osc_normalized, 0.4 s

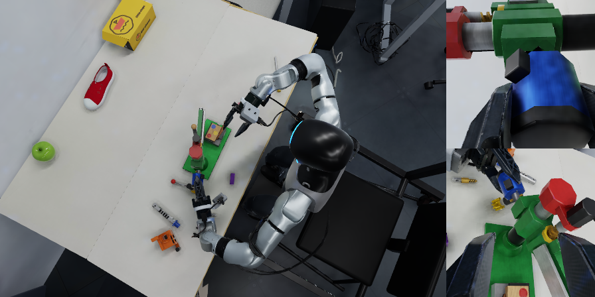R 265 14 257, 17 87 -47, 93 1 37, 40. L 299 189 122, 64 -77 -4, -2 3 -100, 38. Camera 156 274 1159, 11 -21 -97, -88 -47 0

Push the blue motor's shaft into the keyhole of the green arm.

[0.000, 0.000, 0.000, 0.000, 0.000, 0.000, -0.03, 0.001, -0.006, 0.002, -0.001, -0.010, 0.006, 0.99]
